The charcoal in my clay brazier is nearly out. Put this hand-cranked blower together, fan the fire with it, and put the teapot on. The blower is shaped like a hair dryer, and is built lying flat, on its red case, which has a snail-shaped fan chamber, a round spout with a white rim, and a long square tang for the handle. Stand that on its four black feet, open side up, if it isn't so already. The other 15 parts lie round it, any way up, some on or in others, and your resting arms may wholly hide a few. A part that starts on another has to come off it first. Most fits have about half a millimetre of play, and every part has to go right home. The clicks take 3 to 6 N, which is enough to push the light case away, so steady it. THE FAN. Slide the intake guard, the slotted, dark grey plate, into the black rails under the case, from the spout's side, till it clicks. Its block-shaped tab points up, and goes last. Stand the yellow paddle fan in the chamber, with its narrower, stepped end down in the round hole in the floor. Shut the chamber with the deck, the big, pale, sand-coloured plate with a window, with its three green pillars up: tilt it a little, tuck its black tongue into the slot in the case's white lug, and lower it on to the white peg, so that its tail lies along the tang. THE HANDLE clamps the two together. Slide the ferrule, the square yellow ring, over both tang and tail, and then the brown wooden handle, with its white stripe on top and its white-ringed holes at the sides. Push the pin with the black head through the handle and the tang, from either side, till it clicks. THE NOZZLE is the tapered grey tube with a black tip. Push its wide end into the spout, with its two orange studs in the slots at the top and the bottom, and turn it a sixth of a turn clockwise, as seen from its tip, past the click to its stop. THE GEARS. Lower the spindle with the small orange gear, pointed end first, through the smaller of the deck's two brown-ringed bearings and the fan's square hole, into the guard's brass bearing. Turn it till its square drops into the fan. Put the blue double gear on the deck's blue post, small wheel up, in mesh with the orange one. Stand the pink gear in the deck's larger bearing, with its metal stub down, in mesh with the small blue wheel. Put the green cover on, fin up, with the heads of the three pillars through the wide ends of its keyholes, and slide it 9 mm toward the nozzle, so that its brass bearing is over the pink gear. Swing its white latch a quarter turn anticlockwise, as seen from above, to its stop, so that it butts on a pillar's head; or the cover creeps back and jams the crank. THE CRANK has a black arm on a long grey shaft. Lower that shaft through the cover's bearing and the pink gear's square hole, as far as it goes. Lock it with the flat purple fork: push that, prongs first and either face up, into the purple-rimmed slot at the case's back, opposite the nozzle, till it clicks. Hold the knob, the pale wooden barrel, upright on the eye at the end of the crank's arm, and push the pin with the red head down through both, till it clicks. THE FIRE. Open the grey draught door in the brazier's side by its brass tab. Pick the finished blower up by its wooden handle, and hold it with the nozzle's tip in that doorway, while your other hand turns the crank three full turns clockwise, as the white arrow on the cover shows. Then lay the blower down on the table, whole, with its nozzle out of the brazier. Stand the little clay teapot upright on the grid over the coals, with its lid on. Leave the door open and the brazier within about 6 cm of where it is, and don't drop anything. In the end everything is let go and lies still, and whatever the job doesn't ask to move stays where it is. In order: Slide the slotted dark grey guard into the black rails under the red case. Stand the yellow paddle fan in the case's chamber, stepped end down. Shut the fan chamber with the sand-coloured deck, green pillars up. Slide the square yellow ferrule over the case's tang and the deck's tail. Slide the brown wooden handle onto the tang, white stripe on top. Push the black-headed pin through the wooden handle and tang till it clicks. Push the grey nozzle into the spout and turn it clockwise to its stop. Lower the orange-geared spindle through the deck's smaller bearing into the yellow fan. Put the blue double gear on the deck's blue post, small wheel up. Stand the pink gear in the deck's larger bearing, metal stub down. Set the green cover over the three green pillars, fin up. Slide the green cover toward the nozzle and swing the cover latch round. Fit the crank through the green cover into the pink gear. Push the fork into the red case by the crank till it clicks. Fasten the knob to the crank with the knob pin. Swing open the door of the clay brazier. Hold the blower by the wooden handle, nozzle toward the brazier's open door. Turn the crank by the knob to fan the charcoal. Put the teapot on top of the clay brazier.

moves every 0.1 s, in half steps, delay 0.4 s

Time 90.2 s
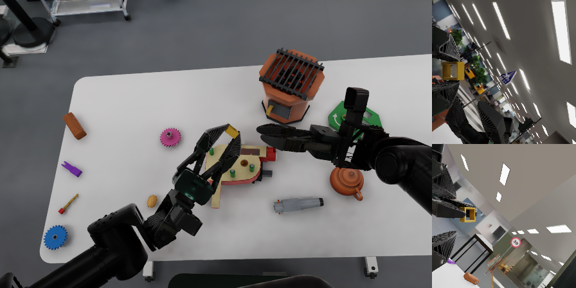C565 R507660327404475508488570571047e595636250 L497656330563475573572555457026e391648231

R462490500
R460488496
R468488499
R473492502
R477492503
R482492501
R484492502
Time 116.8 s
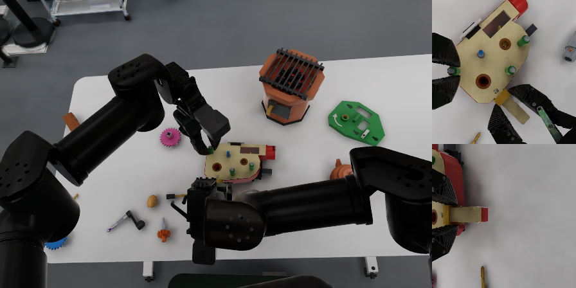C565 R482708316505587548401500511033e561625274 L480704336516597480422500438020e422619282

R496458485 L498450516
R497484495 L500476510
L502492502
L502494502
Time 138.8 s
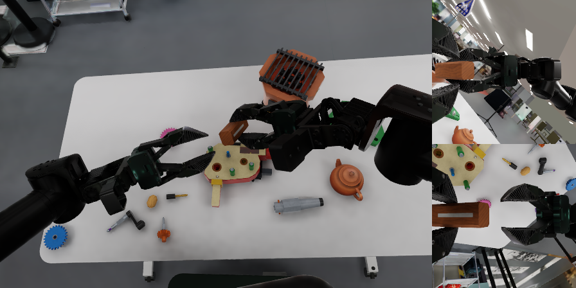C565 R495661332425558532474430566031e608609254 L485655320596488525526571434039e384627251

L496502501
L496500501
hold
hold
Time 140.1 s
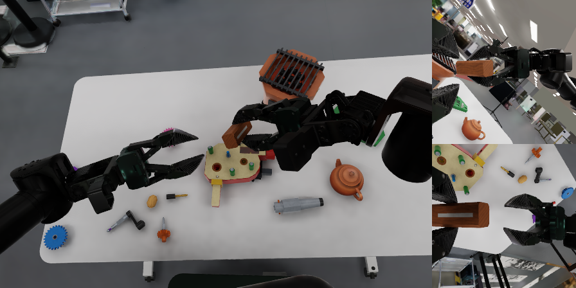C565 R498655327428565526464434566031e609604254 L479659321598500522515572432039e381623250

R470488445501484480490 L502510512499506522493
R472492445501482480490 L504510513497506522500
R473502441501482478490 L502520510494508525500
R470500445501484480490 L502510512497508522500
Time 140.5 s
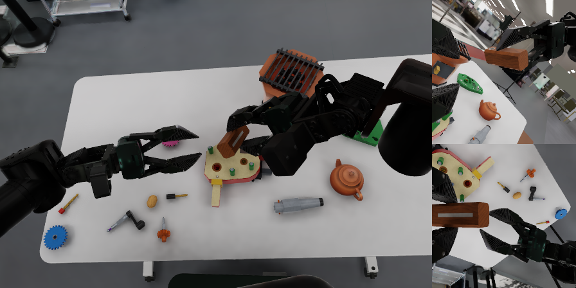C565 R493650317436575518448441561031e607599258 L478663324597519516498571429034e380619252

R474512445501484480490 L504512513497508522500
R474524443504482476490 L504516513496508526500
R474528443503484478490 L506512513497508522500
R479540452503484480490 L506510513497508522500
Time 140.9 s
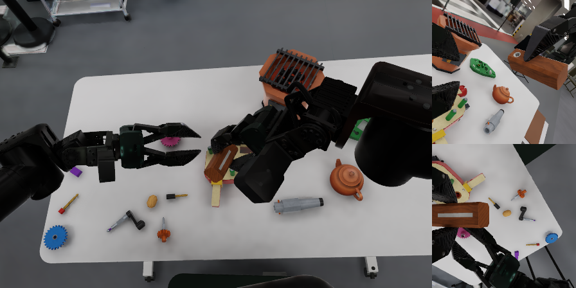C565 R488649306446583511433449554031e602595263 L478667326593535511483567428031e380615254

R484554461503484478490 L502518514496506526500
R486560461503484478490 L502514514496506524500
R488564470505486479490 L504514511497508522500
R495570477506486477490 L504516513496508524500
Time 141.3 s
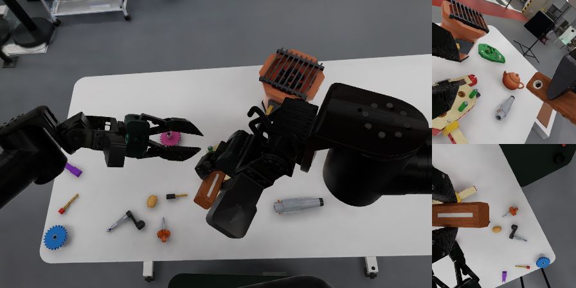C565 R483654297456589508422457546031e595593269 L478670328587549505470562428031e382613258

R497574479506486477490 L500516514496508526500
R498574488507488479490 L502514514496508524500
R500578490507488479490 L502516516496506524500
R504580490508488477490 L500518514496506524500
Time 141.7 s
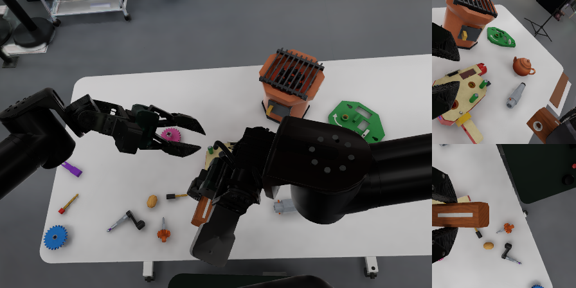C565 R480665291468595508412468536031e585594275 L478673331577563500456553428031e386611263

R505554493504492484490 L500510510500504516500
R503552494506492487490 L500510510500504516500
R502564498511492483490 L496516510497506522500
R504580488511490479490 L502516512496508524500
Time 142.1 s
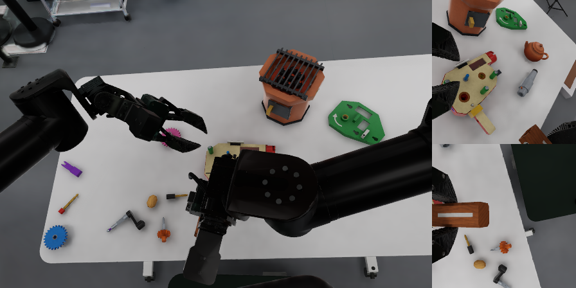C565 R479681289483598512405481524031e573596279 L478677334564577493443541429031e391609269

R505554493506494487490 L500510510498504516500
R505554497506494487490 L500514512497504518500
R503562505510494485490 L496520514494506525500
R505566497508494485490e462548494 L502516512496508524500
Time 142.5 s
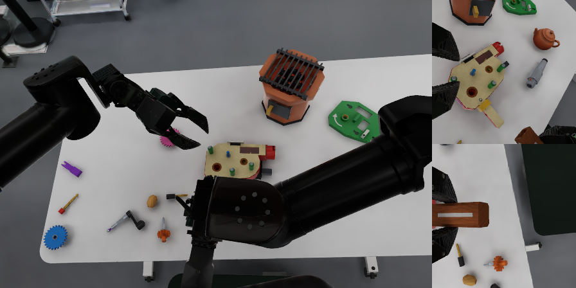C565 R478693288492598518402489517031e564598281 L477680335552585490435532431031e397607274

R507554505505496491490e485550492 L500518514496506524500
R505546509503498494490 L496522512496506526500
R504536511 L501518508496506524500
R503522507e503530492 L499510506498504514500
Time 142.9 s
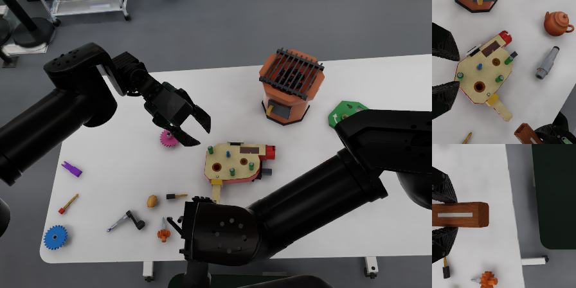C565 R478703288500597524401496512031e556603282 L478683337539591485428520433031e405606279

R504510503e511532492 L499512504498502510500
R504504499 L498518502499502508500
L502518498499502508500
L501518496499502508500
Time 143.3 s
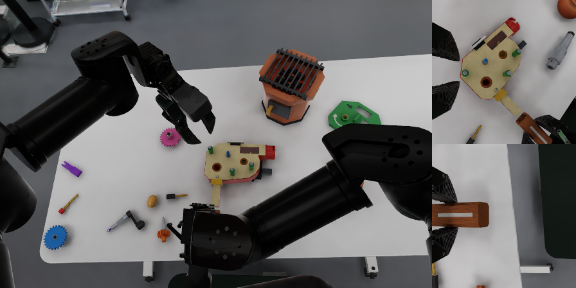C565 R479710290501597526401499511031e554609281 L478686339525595482424508436031e414606283

Re509526491 L501518496499502508500
Re512530490 L501518496499502508500
R501504496 L498518498499502506500
L500512498
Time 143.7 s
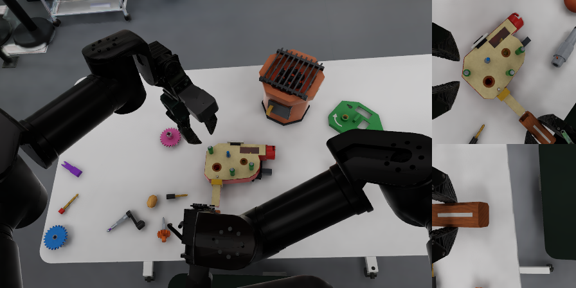C565 R479710290501597525401499511031e556613280 L478689339520596481423504436031e417606284

L498506498
hold
hold
hold
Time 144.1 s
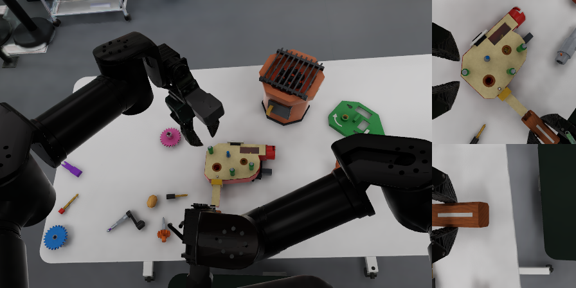C565 R479711290502597525401499512031e557615279 L478692339517597481422501437031e420607285

hold
hold
hold
hold
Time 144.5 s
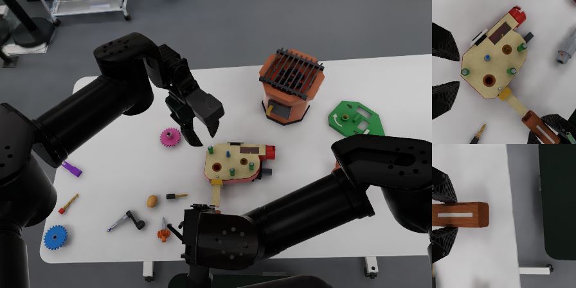C565 R479711290502597525401499511031e557615279 L478692339517597481422501437031e420607285

L503518496498498502500
L505532493
L503532492
L501526496
L502522498
L505520497
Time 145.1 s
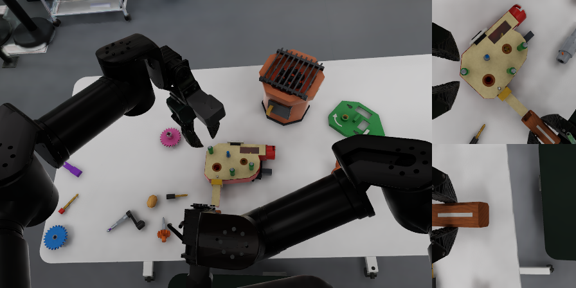C565 R479711290502597525401499511031e557616279 L478695338516597480422500437031e421608285

L505518497
L502514498
L502514498
L502514498
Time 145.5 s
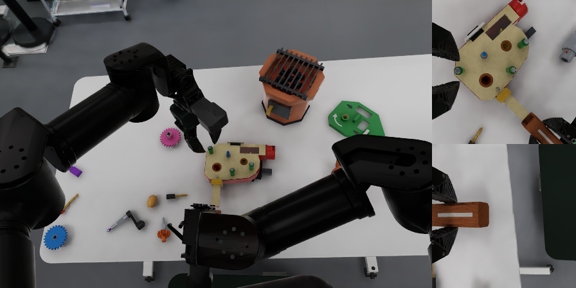C565 R479711290502597525401499511031e557616279 L479699337516597480422499437031e422610285

L503514496
L500508498
hold
L502502502500498500469
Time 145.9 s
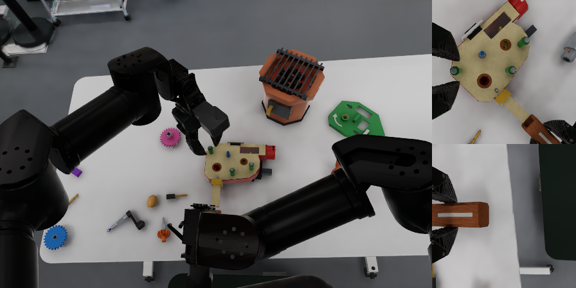C565 R479711290502597525401499511031e557616279 L479702337516597480422499437031e423612284

L502502502500498500469
L500500502500500500478
L500500500500500500488
L500500500500500500488
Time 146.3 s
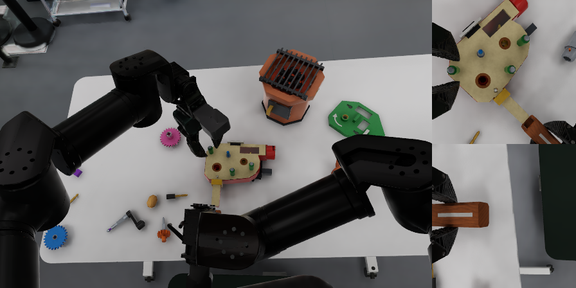C565 R479711290502597525401499511031e557616279 L479703336516597480423499437023e423612284

L500500500500500500488
hold
hold
hold
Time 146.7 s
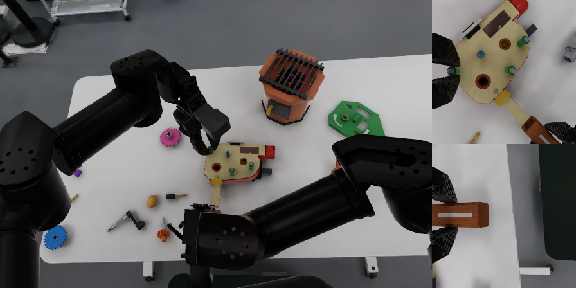C565 R479711290502597525401499511031e557616279 L479703337516597480423499437013e423612284

hold
R500500502502498498490
R501500506
R500500510
R502498516e507514495
R501498520e509516493
R501502520
R501500520
R501498520
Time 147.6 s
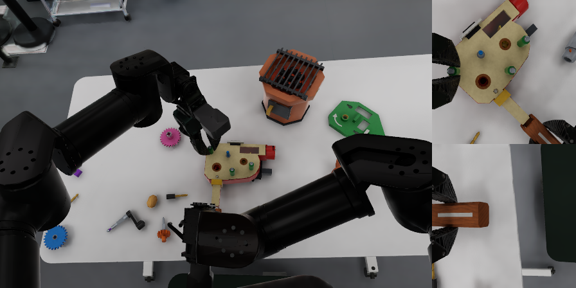C565 R480710292502596527400500510031e558616278 L479703337516597480423499437013e423612284

R502498525e507510495
R503498531e507514493
R502500525
R501500520
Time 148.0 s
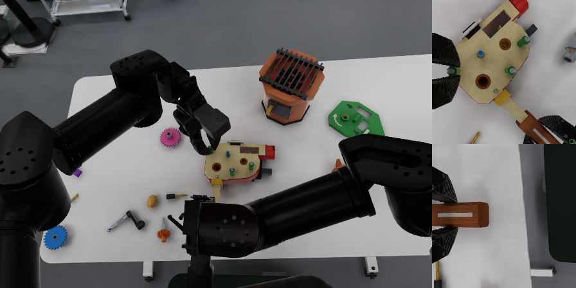C565 R480711294502597525400500510031e559617278 L479703337516597480423499437013e423612284

R501500520
R503498523
R503498523
R503500523e503510496
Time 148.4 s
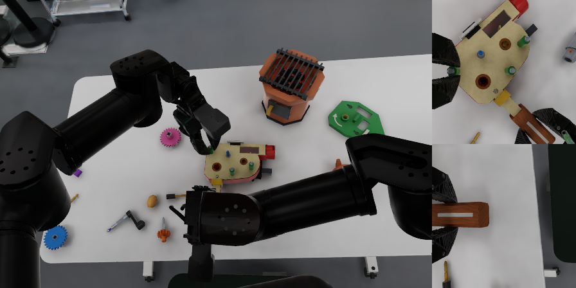C565 R480711299502597526401500510032e560618277 L479703337516597480423500437013e423612284

R501500522e503514494
R501500518
R502498514
R500498512
